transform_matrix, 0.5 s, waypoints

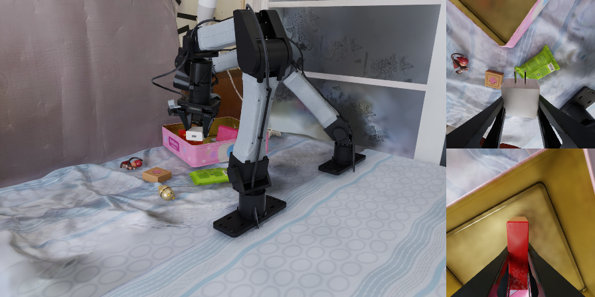R 464 -1 61, 17 19 -97, 72 -69 -1, 22. L 245 172 156, 12 0 -99, -90 -43 -11, 49. Camera -494 851 455, 65 -69 -33, -73 -69 0
right matrix: 0.672 0.721 0.170 0.464 0.695 -0.693 0.190 -0.001 0.254 -0.010 -0.967 0.061; gripper: 0.022
left matrix: 0.423 -0.898 0.125 0.245 -0.905 -0.426 -0.001 0.172 0.054 -0.112 -0.992 0.156; gripper: 0.049

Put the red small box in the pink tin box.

right matrix: 0.681 0.710 0.177 0.470 0.686 -0.704 0.181 -0.005 0.254 -0.002 -0.967 0.054; gripper: 0.000
left matrix: 0.423 -0.898 0.124 0.245 -0.905 -0.426 -0.001 0.172 0.054 -0.112 -0.992 0.156; gripper: 0.004
